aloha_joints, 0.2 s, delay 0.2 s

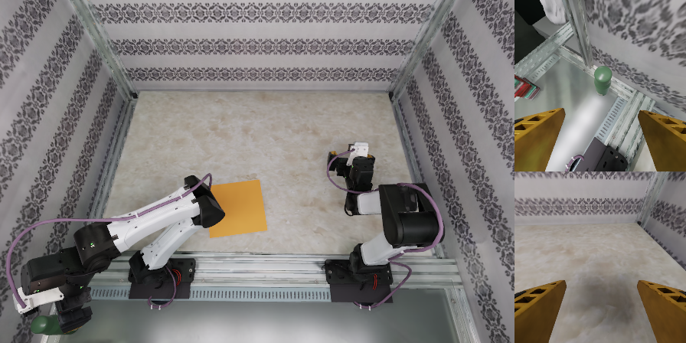R joints 3 90 19 49 8 3, 380 -311 80, 92 -10 -37, -10 -99 1, 93. L joints 122 34 44 -57 1 0, -108 468 193, -38 58 -72, 84 55 0, 93. Camera -156 0 931, 48 1 -88, 1 -100 -1
[2.137, 0.593, 0.771, -0.990, 0.009, 0.002, 1.00, 0.050, 1.575, 0.332, 0.858, 0.135, 0.050, 1.00]

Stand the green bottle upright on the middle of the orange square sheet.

[2.118, 0.717, 0.643, -0.717, -0.003, -0.018, 1.00, 0.050, 1.575, 0.332, 0.858, 0.135, 0.050, 1.00]
